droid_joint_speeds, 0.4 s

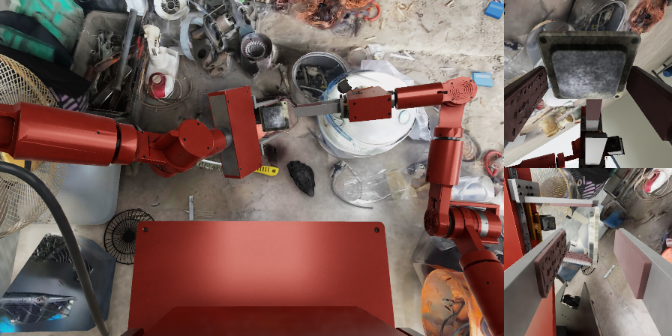R joints 144 -84 -90 -55 77 99 -16, 468 -86 343, 0 95 -31, 55 -26 -79, 39. L joints -46 104 -148 103 -53 -26 -66, 458 -25 324, 50 -60 -63, 84 17 51, 65. Camera 189 31 943, 24 -1 -97, 1 -100 1

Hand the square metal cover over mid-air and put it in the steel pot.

[0.00, -0.15, -0.06, 0.07, -0.08, -0.15, -0.05, 1.00, 0.00, 0.00, 0.00, 0.00, 0.00, 0.00, 0.00, 0.75]
